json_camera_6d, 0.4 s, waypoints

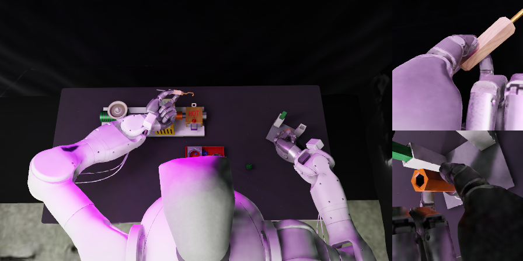R 366 11 1242, 23 -68 69, 97 22 -11, 18, tips -47 -80 198, -45 -106 197, -28 -77 98, -6 -78 91, 12 -85 82. L -83 -146 1145, 56 -79 -24, 66 25 71, 10, tips -42 89 191, -44 109 194, -26 79 99, -6 81 93, 13 86 83. Camera 1262, 0 -35 -94
{"right": {"position": [0.366, 0.011, 1.242], "rotation": [0.080, -0.697, -0.713, 0.970, 0.221, -0.106], "gripper": 0.018, "thumb": [-0.047, -0.080, 0.198], "index": [-0.045, -0.106, 0.197], "middle": [-0.028, -0.077, 0.098], "ring": [-0.006, -0.078, 0.091], "little": [0.012, -0.085, 0.082]}, "left": {"position": [-0.083, -0.146, 1.145], "rotation": [0.498, 0.555, -0.666, 0.663, 0.252, 0.705], "gripper": 0.010, "thumb": [-0.042, 0.089, 0.191], "index": [-0.044, 0.109, 0.194], "middle": [-0.026, 0.079, 0.099], "ring": [-0.006, 0.081, 0.093], "little": [0.013, 0.086, 0.083]}}

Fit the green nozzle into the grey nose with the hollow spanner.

{"right": {"position": [0.366, 0.008, 1.233], "rotation": [0.079, -0.697, -0.713, 0.969, 0.221, -0.109], "gripper": 0.000, "thumb": [-0.047, -0.080, 0.198], "index": [-0.045, -0.106, 0.197], "middle": [-0.028, -0.077, 0.098], "ring": [-0.006, -0.078, 0.091], "little": [0.012, -0.085, 0.082]}, "left": {"position": [-0.083, -0.146, 1.145], "rotation": [0.497, 0.555, -0.667, 0.663, 0.253, 0.705], "gripper": 0.000, "thumb": [-0.042, 0.088, 0.191], "index": [-0.044, 0.109, 0.194], "middle": [-0.026, 0.079, 0.099], "ring": [-0.006, 0.081, 0.093], "little": [0.013, 0.087, 0.083]}}
